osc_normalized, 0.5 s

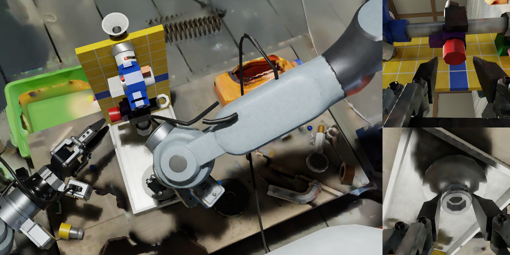R 371 -15 50, 23 11 -97, -43 90 0, 36. L 478 60 170, 44 -90 2, 5 0 -100, 40. Camera 100 30 984, 35 -15 -92, -39 -92 0

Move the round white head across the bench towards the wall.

[0.001, -0.002, -0.009, 0.000, -0.014, 0.001, 0.05, -0.002, -0.001, -0.001, 0.000, 0.000, 0.000, 0.20]
